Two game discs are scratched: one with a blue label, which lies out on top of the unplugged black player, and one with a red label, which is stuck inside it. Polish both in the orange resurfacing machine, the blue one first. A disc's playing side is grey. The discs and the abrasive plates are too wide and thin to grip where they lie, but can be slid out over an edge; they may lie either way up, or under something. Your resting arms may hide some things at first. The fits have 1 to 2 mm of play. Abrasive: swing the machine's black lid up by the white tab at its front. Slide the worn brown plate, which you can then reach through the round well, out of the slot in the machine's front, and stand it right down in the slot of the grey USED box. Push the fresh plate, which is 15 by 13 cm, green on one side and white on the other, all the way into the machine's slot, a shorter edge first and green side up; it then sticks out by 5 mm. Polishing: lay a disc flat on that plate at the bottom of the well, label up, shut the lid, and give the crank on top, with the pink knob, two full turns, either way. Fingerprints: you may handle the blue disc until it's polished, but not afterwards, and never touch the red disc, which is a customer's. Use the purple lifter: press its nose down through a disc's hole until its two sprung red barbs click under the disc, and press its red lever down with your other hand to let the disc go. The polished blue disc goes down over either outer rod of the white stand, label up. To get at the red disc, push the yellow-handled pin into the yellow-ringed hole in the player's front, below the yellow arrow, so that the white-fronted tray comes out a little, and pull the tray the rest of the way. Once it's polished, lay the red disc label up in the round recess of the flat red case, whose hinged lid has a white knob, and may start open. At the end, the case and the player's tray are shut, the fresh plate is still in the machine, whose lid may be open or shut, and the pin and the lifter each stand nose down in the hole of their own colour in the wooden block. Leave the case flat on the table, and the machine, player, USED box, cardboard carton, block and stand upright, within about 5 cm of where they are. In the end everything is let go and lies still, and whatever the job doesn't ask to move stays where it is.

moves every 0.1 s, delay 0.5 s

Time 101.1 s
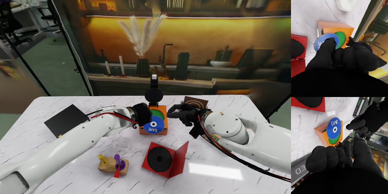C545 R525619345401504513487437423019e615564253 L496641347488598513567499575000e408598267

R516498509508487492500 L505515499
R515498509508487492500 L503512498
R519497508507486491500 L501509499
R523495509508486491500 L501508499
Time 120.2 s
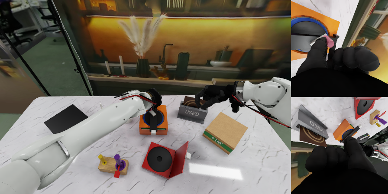C545 R558614351421547460526466410000e614559260 L503639372478597513550500587017e427591284

hold
L499500500500499500513
L499500500500499500513
L500500500500500500505
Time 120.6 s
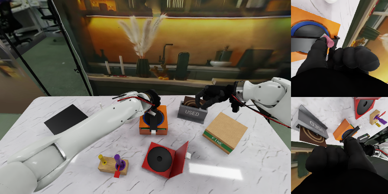C545 R558614351421547460526466410000e614559260 L502639371477597513550500587017e426592283

hold
hold
hold
L500500500500500500515
L500500500500500500515
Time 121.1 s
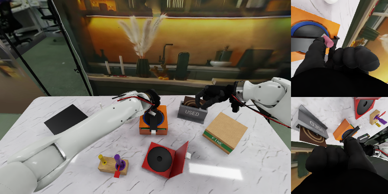C545 R558614351421547460526466410000e614559260 L502638371478597513549500587024e426592283

L500500500500500500507
hold
hold
hold
L503488497
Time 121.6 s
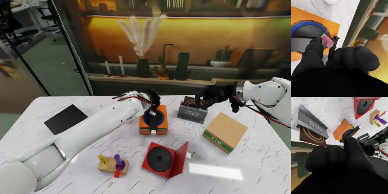C545 R558614351421547460526466410000e614559260 L502638371478597513549500587037e426592283

L506476494501500500500
L506486482505500502500
L502504472509500505500
L502516468507501505500
L503510465507501505500
L501503464509500506500
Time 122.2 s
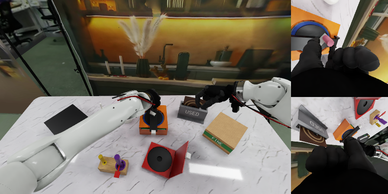C545 R558614351421547460526466410000e614559260 L503634370477597513549500587037e425592282

L503503459509500506500
L503503472505500504500
L503503472505501504500
L500500469509500506500
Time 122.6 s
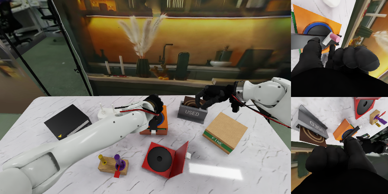C545 R558614351421547460526466410000e614559260 L503635359470592525548492587037e422596278

L503504459508501506500
L503504472505500503500
L502507474505500503505
L500509469508500506505
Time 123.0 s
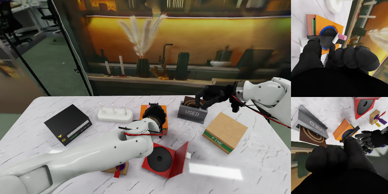C545 R558614351421547460526466410000e614559260 L503635348462586535548485586037e420599273

L503513464507501506500
L504522472505501504500
L503531479504500503500
L500535482503499503500
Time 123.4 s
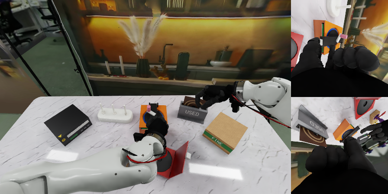C545 R558614351421547460526466410000e614559260 L503636336456578545549479585040e420602269

L497533496
L495532509
L492520521
L491508526
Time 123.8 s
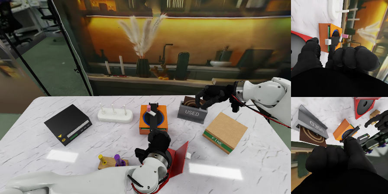C545 R558614351421547460526466410000e614559260 L504643325451570552551474582041e421605264

L491496526
L491492523
L495484513
L498476505
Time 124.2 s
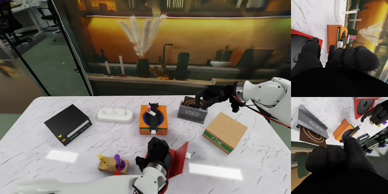C545 R558614351421547460526466410000e614559260 L503655327450569553551474582041e423607262

L499463505
L499455507
L500451512
L501451516
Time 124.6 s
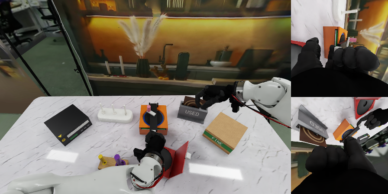C545 R558614351421547460526466410000e614559260 L500653334450569552551475582041e421605265

L501451521502500500500
L501452525
L501455530
L502457533
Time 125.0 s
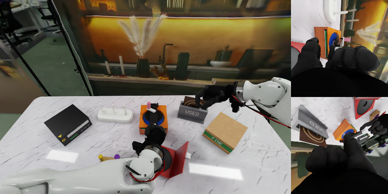C545 R558614351421547460526466410000e614559260 L500638336450569552551475582042e419602268

L502461537
L502465540
L501472539
L501477537
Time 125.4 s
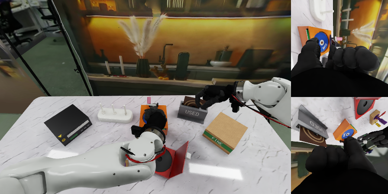C545 R558614351421547460526466410000e614559260 L500621345449569552552476582042e420598274

L501483530
L501486531
L501489535
L500491529
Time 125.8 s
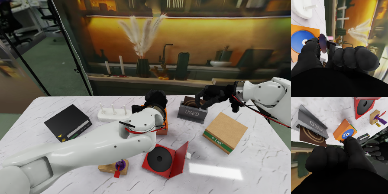C545 R558614351421547460526466410000e614559260 L501608359450568553552475582042e423593281

L499494526
L500496525
L500497517
L500498507
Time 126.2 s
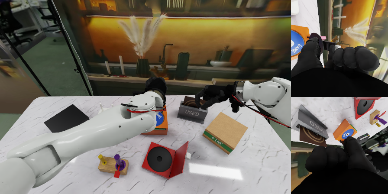C545 R558614351421547460526466410000e614559260 L502603372450568553552474582042e426588285

L500499502
L500499494
L500499488
L500500487
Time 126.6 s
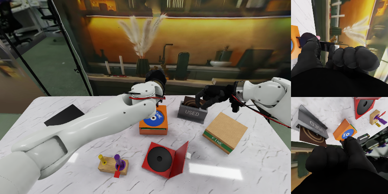C545 R558614351421547460526466410000e614559260 L501602381449568553551474582042e429586288

L499501489
L499500491
L500500492
L500500492
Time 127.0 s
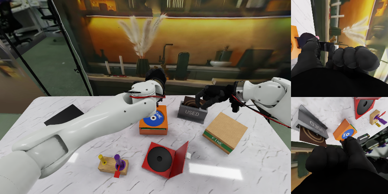C545 R558614351421547460526466410000e614559260 L502601379450568553551474582042e429586288

L499501492
L499501493
L499501496
hold
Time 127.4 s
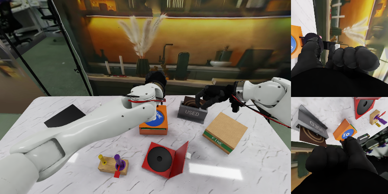C545 R558614351421547460526466410000e614559260 L502601375450568553551474582042e427587287

hold
hold
hold
L490498496496500493500
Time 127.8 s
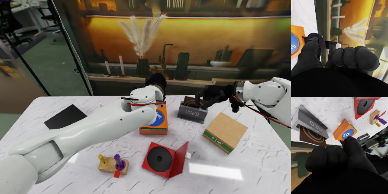C545 R558614351421547460526466410000e614559260 L502601373450568553551474582042e426588286

L480496493492500486500
L474493493491499483500
L475492492491499482500
L475492490491499483500
L474493489491499483500
L474494487491500483500
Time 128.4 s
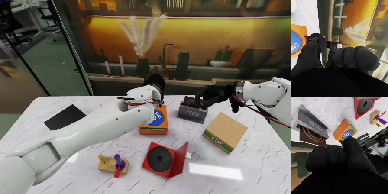C545 R558614351421547460526466410000e614559260 L498601371457576549549474583042e422589284

L473495486491499483500
L473496483492499483500
L474497480492499484500
L473498478491499484496
